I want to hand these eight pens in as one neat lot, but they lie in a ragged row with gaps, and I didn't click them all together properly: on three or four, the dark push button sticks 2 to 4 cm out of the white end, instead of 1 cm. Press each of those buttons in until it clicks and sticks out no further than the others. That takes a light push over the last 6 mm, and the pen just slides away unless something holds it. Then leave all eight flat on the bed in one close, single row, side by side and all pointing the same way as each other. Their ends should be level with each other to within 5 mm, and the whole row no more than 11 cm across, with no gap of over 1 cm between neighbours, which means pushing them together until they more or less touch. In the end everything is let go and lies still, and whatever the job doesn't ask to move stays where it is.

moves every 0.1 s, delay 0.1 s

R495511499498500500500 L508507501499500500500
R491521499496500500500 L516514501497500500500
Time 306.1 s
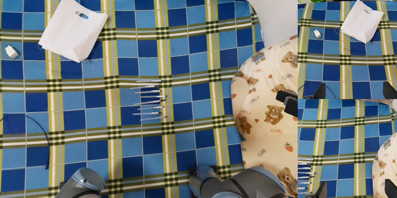C584 R582576261498588547600499508088 L399576249497588547600500507088

R481542497492501500486 L531527502495500500486
R474559496489501499486 L544537503493500500486
R465579495485501499471 L560551504491501499471
R459592494483502499471 L573561505489501499472
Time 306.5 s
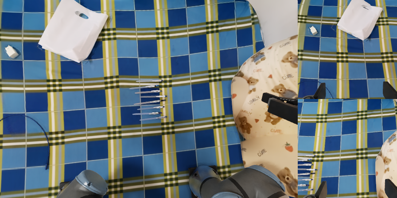C584 R577586260498591541600499508079 L406582249497590544600500506075

R457599493482502499465 L584571505487501499469
R455601493481502499470 L592578506486501499471
R456600492482502499465 L595580505485501500469
R456599492482502499471 L595581505485501500471
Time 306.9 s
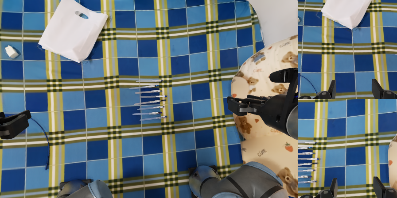C584 R566613259499597525600499506047 L429601251499595532600500505045

R456599492482501499464 L595580505486501500469
R456600492481501499471 L594579504486501500471
R458595492482501500465 L594579504486501500470
R461591492483502500471 L594579504486501499471
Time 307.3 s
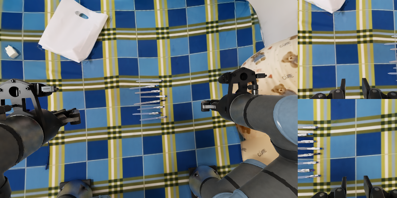C584 R556634258500599512600500505021 L449618252499598522600500505016

R468571493486502500480 L594580504485500499484
R474554494489501500486 L594580504485500499486
R484534496493501500494 L588575504486500500500
R491519498496500500500 L581568504488501500500
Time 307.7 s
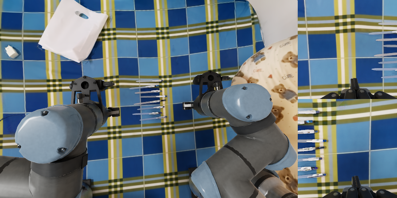C584 R549651256500600501600500504000 L473639253500600508600500504001

R496510499 L568556503490501500500
R500504500 L556545502492501500500
R501502500 L540530501494500500500
L527518501496500500500
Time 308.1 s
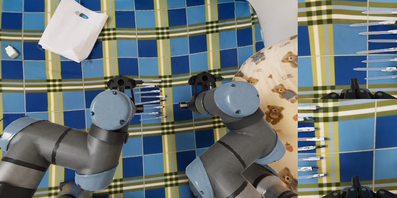C584 R548652256500600499600500504000 L487650254500600501600500504001

L513510501
R500501500 L504504500
L500502500
hold
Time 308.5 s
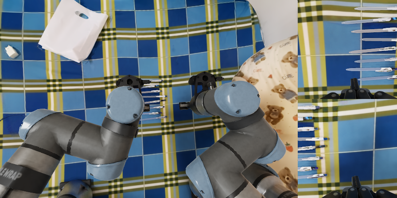C584 R548652256500600499600500504000 L490652254500600500600500504001

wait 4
R489505490501499500500 L491505495501499500500
R477510481 L482510490
R466526471501498500500 L473526486501497500500
R458540465501497500500 L467541483501497500500
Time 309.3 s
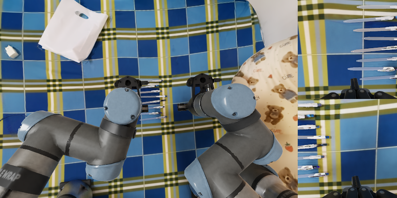C584 R545654253500600500600500505000 L487654252500600500600500505001

R461554467501497500500 L470554485501497500500
R466563472 L475563487
R480566483 L486565493
R492565492 L494565497
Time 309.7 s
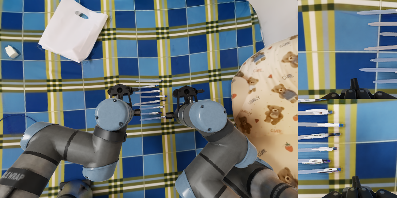C584 R535669246500600500600500507000 L480669249500600500600500507001

R499551498 L499551500
R503537501 L501537501
R503522501 L501523501
R502512501 L501512500
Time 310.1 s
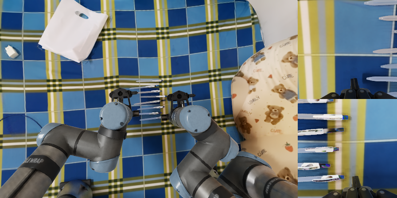C584 R535679246500600500600500507000 L480679249500600500600500507001

R501506501 L501506500
R501503501 L501503500
hold
hold
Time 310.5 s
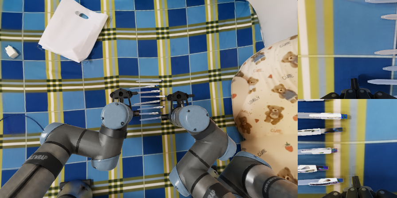C584 R535681246500600500600500507000 L480680249500600500600500507001

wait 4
R497503499
R495507498
R494509497
R493510497
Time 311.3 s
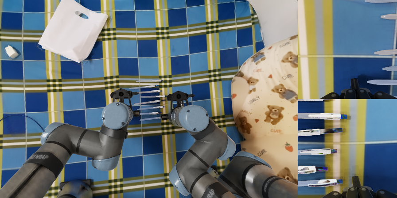C584 R535682246500600500600500507000 L480680249500600500600500507001

R494508498
R495506498
R487503498
R479501497
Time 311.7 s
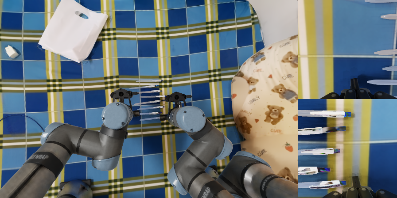C584 R533684245500600500600500507000 L480680249500600500600500507001

R470500496
R462500496
R464500496
R468500497 L500499500
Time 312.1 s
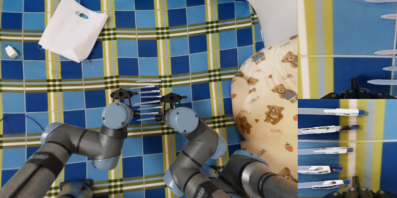C584 R526684244500600500600500507000 L480680249500600500600500507001

R484500498 L500500500
R499499498 L501502500
R513499505 L503506500
R523499512 L505511500
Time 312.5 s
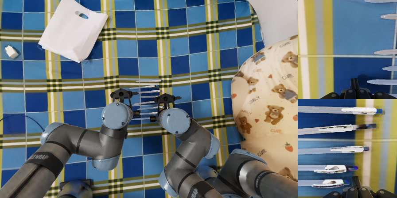C584 R524684244500600500600500507000 L480681249500600501600500507001

R519499521 L505511499
R511500528 L505510499
R498500523 L505507498
R488500516 L504505498
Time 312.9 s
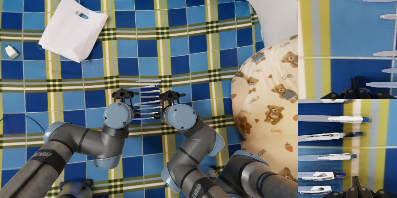C584 R527684249500600501600500507000 L481683249500600501600500507001

R484500506 L505503499
R482500500 L506502499
R484500498 L505502499
R487500498 L503501500
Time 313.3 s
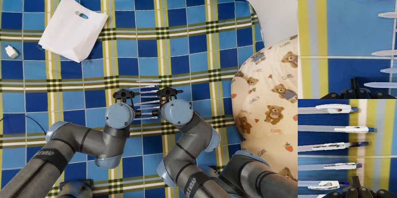C584 R524684250500600500600500507000 L482683249500600501600500507001

R490499499 L502501499
R491499500 L500501499
R493499500 L500501499
R495499499 L501501499
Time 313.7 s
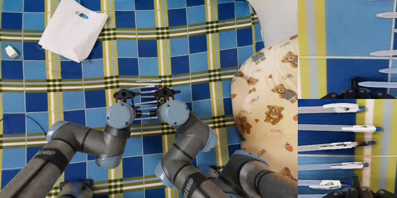C584 R522684250500600501600500507000 L482683249500600501600500507000

R508499499
R521499500
R533499509 L499501498
R541499518 L496501497
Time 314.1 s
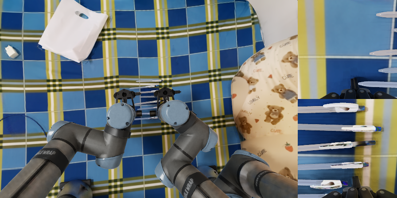C584 R525684250500600500600500507000 L483683249500600500600500507000

R531499528 L493501503
R518500535 L491500510
R506500528 L492500528
R498500518 L494500543
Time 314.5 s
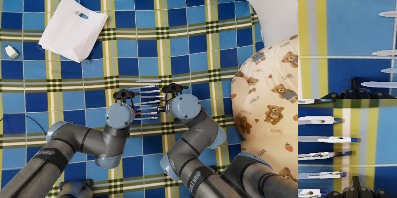C584 R531684257500600501600500507000 L481683250500600500600500507000

R497500507 L495500546
R498500500 L496500545
R499500498 L497500528
L498500512
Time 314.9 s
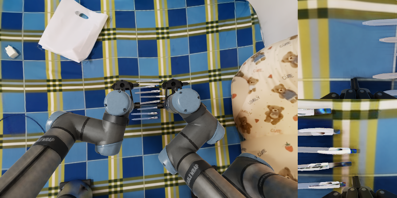C584 R531684259500600501600500507000 L480684260500600500600500507000

L499500503
hold
hold
hold
hold
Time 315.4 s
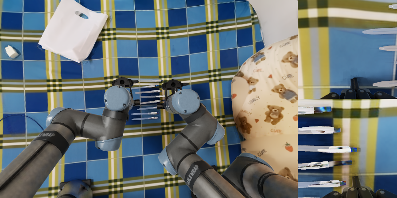C584 R531684258500600500600500507000 L480684261500600500600500507000

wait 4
R499500501
hold
R490500500
R480500499
R471501497
R466501497
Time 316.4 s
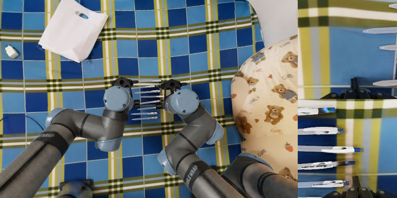C584 R527684258500600501600500507000 L480684261500600500600500507000

R471501497
R477501497
R498501498
R516500498
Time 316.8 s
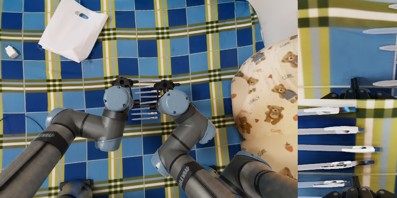C584 R522684257500600501600500507000 L480683261500600501600500507000

R537500506 L503500500
R552500513 L505500500
R548500527 L506500500
R539500538 L507500500
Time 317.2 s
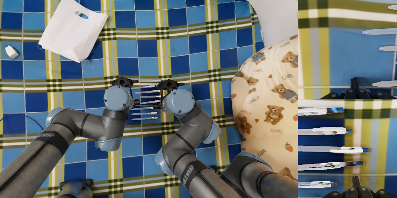C584 R531684260500600501600500507000 L481683261500600501600500507000

R512500534 L504500499
R488501527 L502500499
R471501511
R461501499
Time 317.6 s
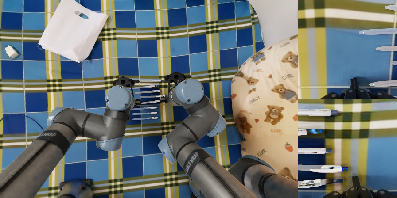C584 R532684267500600501600500507000 L482683261500600501600500507000

R461501493
R465501492
R474501494
R483501497
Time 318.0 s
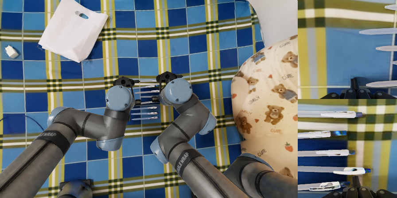C584 R523684266500600501600500507000 L482683261500600500600500507000

R490501498
R494501499
R494501499
R494501499
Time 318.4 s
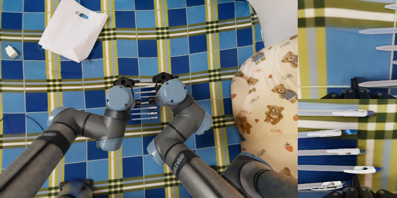C584 R521684266500600501600500507000 L482683261500600500600500507000

R503501500 L500500500
R512501501 L501500501
R532500502 L499500500
R549500503 L498500499
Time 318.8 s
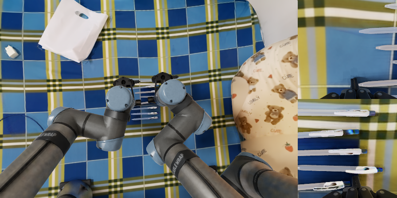C584 R522684266500600500600500507000 L482683261500600500600500507000

R552499503 L495500500
R550499504 L492500502
R532500510 L492500521
R515500516 L492499538
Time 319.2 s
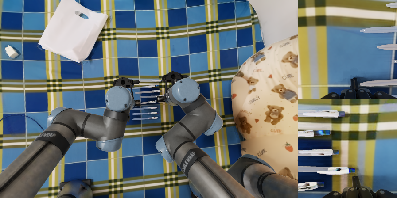C584 R534684267500600500600500507000 L480683262500600500600500507000

R503500519 L493499558
R496500520 L494500570
R496501513 L494500566
R498501505 L495500559
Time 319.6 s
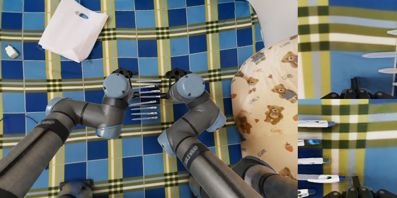C584 R534684271500600501600500507000 L479683275500600500600500507000

L496500535
L498501515
L499501504
hold
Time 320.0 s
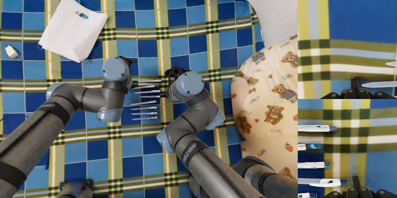C584 R534684272500600501600500507000 L479683283500600500600500507000

hold
hold
hold
hold
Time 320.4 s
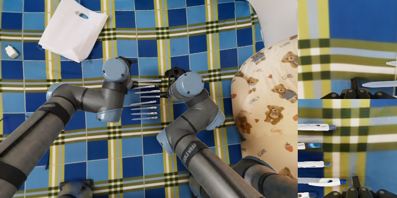C584 R534684271500600500600500507000 L479683282500600500600500507000

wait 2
R499499500
R489499500
R479500500
R468500500
R460501500
R459501500
R460501500
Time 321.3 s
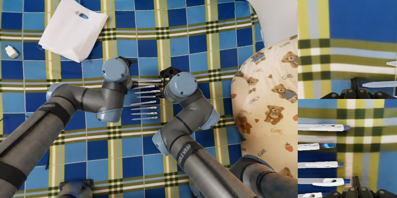C584 R525684271500600501600500507000 L479683282500600500600500507000

R472501500
R484501499
R505501501
R523500503
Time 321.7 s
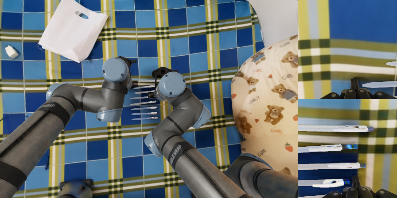C584 R520684271500600501600500507000 L479683282500600500600500507000

R532500514
R535499524
R521499530
R506499532
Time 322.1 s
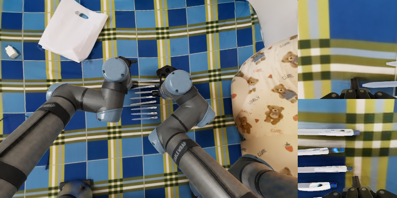C584 R528684276500600501600500507000 L479683282500600500600500507000

R489501521
R476501509
R471501501
R469501496
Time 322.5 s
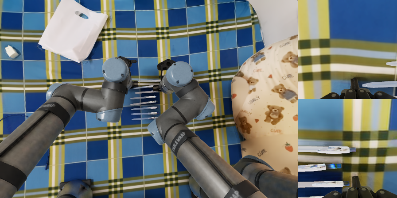C584 R524684279500600501600500507000 L479683282500600500600500507000

R479501496 L499500499
R490501496
R507501502 L500499499
R520501507
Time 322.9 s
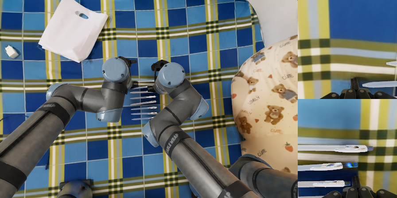C584 R520684278500600501600500507000 L479683282500600500600500507000

R521500519 L503499500
R518500530 L506500501
R506500531 L506500501
R495500528 L505500501
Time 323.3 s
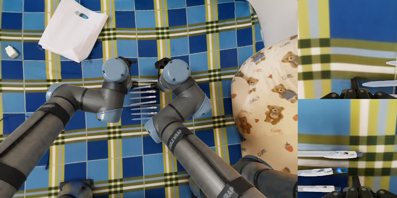C584 R525684283500600501600500507000 L479683282500600501600500507000

R488500516 L503501501
R483501504
R484501499
R486501496
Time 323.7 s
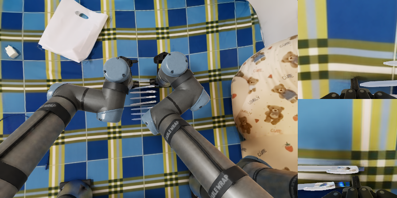C584 R521684286500600501600500507000 L480683282500600501600500507000

R489501497
R492501499
R493501499
R493501500
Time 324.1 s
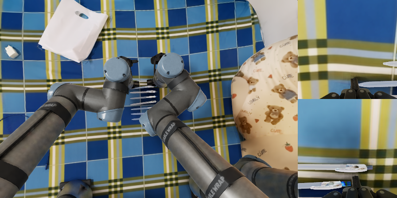C584 R519684286500600501600500507000 L480683282500600500600500507000

R500501500
R508501500
R527501501 L499500499
R543500502 L499500498
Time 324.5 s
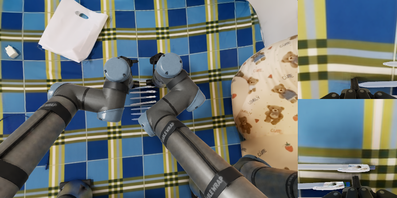C584 R521684286500600500600500507000 L480683282500600500600500507000

R544499509 L495500499
R539499516 L492499500
R522499524 L492498512
R507499530 L492497524
